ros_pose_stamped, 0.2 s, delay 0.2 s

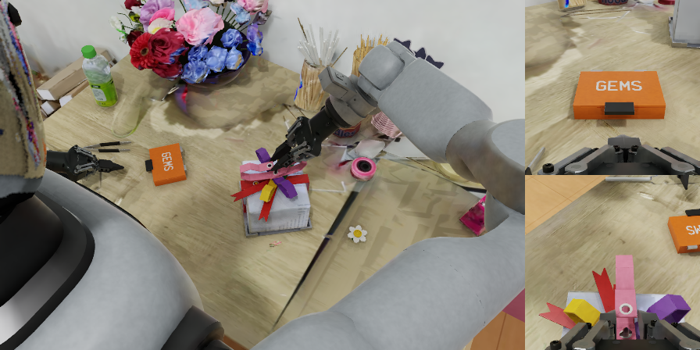R 446 29 170, -44 51 -74, 76 65 0, 19. L 324 400 41, 65 -60 -47, -68 -74 0, 0. Camera -14 -225 848, 50 31 -81, 52 -85 0
right_pose: {position: {x: 0.4459, y: 0.0291, z: 0.1704}, orientation: {x: -0.393, y: -0.845, z: -0.152, w: 0.329}}
right_gripper: {position: 0.0193}
left_pose: {position: {x: 0.3243, y: 0.4003, z: 0.0409}, orientation: {x: 0.799, y: -0.310, z: 0.481, w: 0.187}}
left_gripper: {position: 0.0000}

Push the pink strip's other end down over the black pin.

right_pose: {position: {x: 0.4484, y: 0.0257, z: 0.1649}, orientation: {x: -0.389, y: -0.838, z: -0.160, w: 0.347}}
right_gripper: {position: 0.0080}
left_pose: {position: {x: 0.3242, y: 0.4001, z: 0.0409}, orientation: {x: 0.799, y: -0.310, z: 0.480, w: 0.188}}
